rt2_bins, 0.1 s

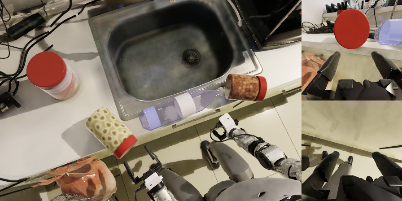R 239 -173 -290, 53 -1 -85, 5 -100 4, 78. L 306 231 3, 100 7 4, 7 -100 1, 78. Camera 271 193 841, 21 -12 -97, -51 -86 0

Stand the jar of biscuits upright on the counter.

0 128 128 128 128 128 128 1 133 129 130 128 128 133 0
